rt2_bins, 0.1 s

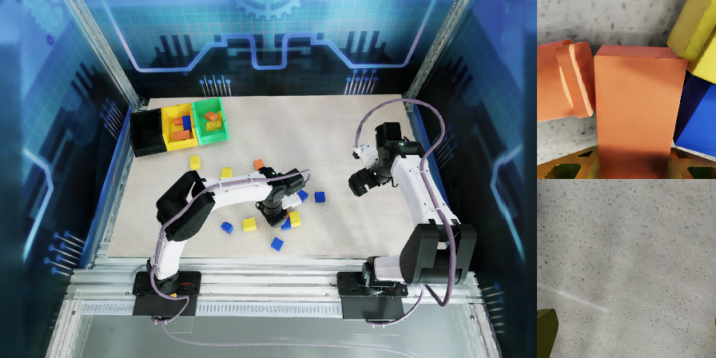R 279 -311 150, 25 -1 -97, 46 -88 12, 88. L 210 -12 27, 1 -1 -100, -83 -55 0, 30. Camera -159 -27 943, 49 3 -87, 1 -100 -3

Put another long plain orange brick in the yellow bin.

0 128 128 128 128 128 128 13 127 130 136 129 129 128 217
